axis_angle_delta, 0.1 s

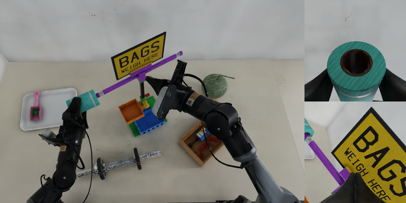R 332 -12 485, 64 72 -26, 67 -35 66, 0. L 309 216 372, 100 -7 -2, 2 0 100, 54. Camera -2 -7 1046, 43 -1 -90, -2 -100 0

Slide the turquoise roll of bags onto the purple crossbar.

right position: 0.0 0.0 0.0
left position: -0.2 0.7 0.1; rotation: 0.04 -0.24 0.97 1.4; gripper: 1.3
